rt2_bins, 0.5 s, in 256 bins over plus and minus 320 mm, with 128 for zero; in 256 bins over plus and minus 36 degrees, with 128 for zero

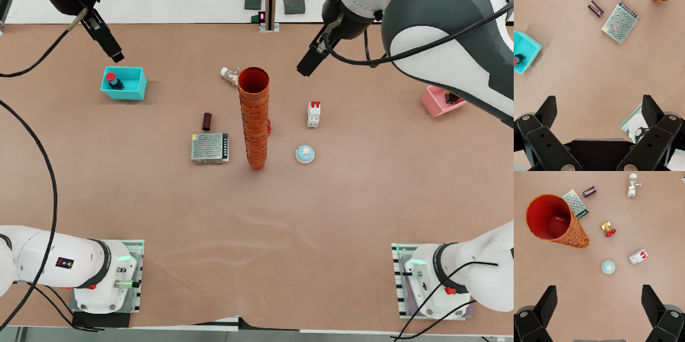R 361 -69 576, 18 23 -96, 83 -55 2, 88. L 410 346 548, 2 -1 -100, -80 -61 -1, 88. Camera -39 29 1061, 32 2 -95, 1 -100 -1

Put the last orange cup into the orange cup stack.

0 128 128 128 129 127 128 0 128 128 128 128 128 128 1
